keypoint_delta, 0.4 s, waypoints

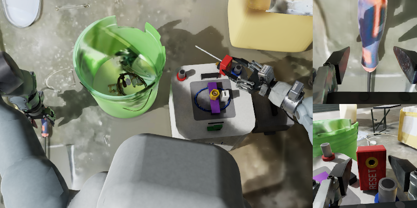R 234 1150 524, -79 16 59, 60 0 80, 54. L -421 1425 399, 2 98 -19, 100 0 10, 61. Camera 1450, 0 95 32, 100 0 0

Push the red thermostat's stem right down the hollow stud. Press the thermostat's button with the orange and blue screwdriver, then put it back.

R495500506524501532476501469 L499507499460499495539500502
